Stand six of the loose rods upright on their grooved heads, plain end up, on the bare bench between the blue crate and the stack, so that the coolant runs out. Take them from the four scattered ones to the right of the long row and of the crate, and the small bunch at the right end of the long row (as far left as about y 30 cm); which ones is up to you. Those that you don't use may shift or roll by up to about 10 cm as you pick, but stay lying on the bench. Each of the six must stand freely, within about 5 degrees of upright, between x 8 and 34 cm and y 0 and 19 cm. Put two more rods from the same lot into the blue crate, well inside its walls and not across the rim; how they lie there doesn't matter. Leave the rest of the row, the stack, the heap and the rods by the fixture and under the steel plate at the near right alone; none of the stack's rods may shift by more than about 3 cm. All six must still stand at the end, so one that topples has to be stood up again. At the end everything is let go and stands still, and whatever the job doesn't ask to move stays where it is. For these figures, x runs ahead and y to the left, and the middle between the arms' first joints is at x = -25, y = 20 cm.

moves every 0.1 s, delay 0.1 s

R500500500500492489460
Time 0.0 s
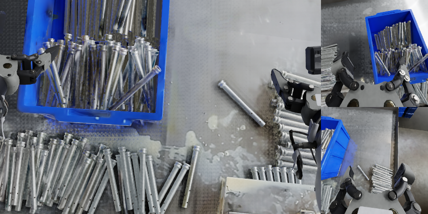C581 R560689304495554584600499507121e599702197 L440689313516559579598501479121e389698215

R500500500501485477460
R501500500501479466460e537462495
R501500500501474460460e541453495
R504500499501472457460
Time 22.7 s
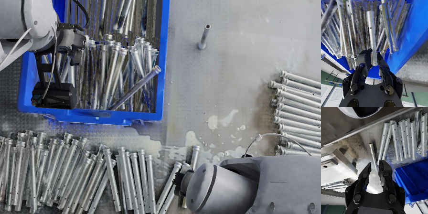C581 R515734249487599504407486535021e589628244 L457710315514599508401514506012e415603253

R501506499504489488500e456474514
R500504500503493492500e462472508
R503501501502495494500
R502501501502496495500
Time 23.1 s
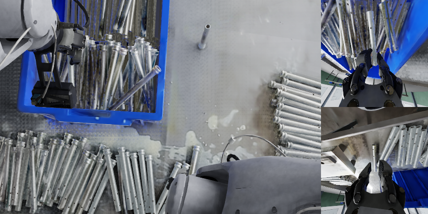C581 R515736249499600508403497523021e576621248 L457710315514599508401514506012e415603253

R501501499501497497500e483488501
Re488489499
R502499501
hold
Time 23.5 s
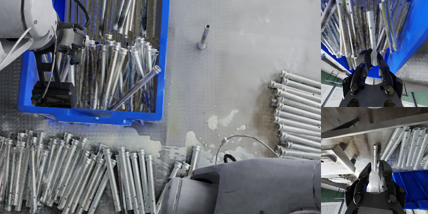C581 R516736249501600509402499521021e572618248 L457710315514599508401514506012e415603253

L500502500
L500505500
L500507500
L500504499
L500504500
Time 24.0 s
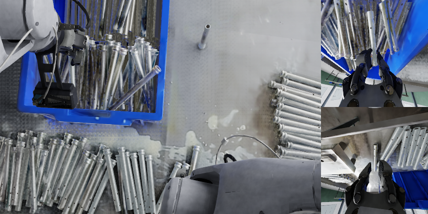C581 R516736249501600509402499521021e571618248 L457712315514599508401514506012e415604254

L500505500
L499507499
L499505500
L500500500
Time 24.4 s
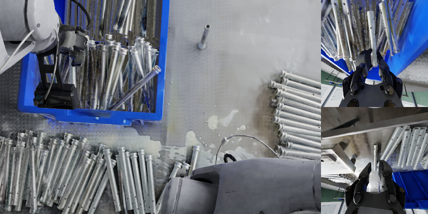C581 R516736249501600509402499521021e571618248 L457713315515599508401514506012e415605254

hold
hold
L499499499
L499498499
L499498499
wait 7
R500502501
R501505502
R501507503500501500500e489495501
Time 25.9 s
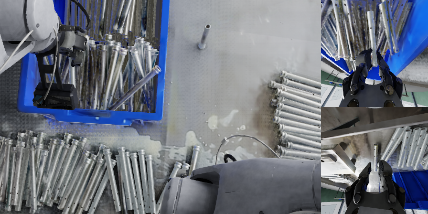C581 R516736249502600509402500521021e571618248 L457713315514599508401514506012e415605254

R500505503e487491500
R502504504
R501505504
R501506504500501500500
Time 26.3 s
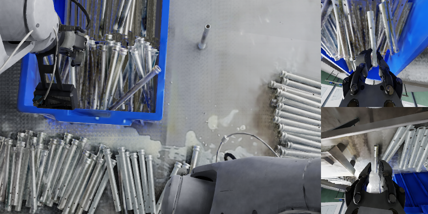C581 R516738250502600509402500522021e568617248 L457713315514599508401514506012e415605254

R500505503e492497501
R500505502e490496501
R501505502
R500506502
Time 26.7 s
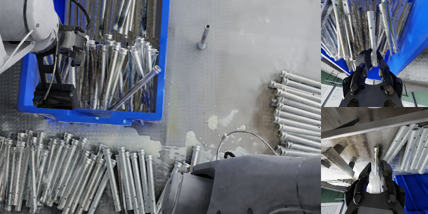C581 R516740250502600508403500523021e566616249 L457713315514599508401514506012e415605254

R499504501
R500504502
R500505502
R500503502501500500479
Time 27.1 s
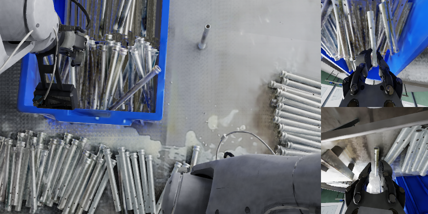C581 R517742250502600508403500523021e565617249 L457713315514599508401514506012e415605254

R499501502501500500479e495498500
R499500501501500500490
R500500501500500500491
R500500501500500500491
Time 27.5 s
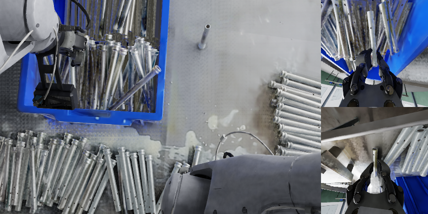C581 R516743250502600509403500523010e564617250 L457713315514599508401514506012e415605254

hold
hold
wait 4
R500495500 L500500500500500500517
R500490500 L500500500500500500517
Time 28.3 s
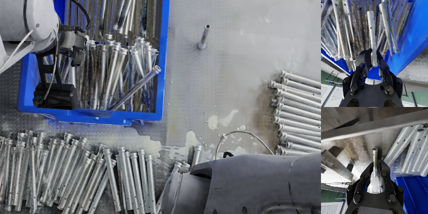C581 R517742251502600509403500523010e565616249 L457713315514599508401514506013e415604254

R501480501499502503491 L500495499500500500515
R503473503498505506491 L500490499
R507469508498509510491 L501481496
R510469511497511513491 L501476492
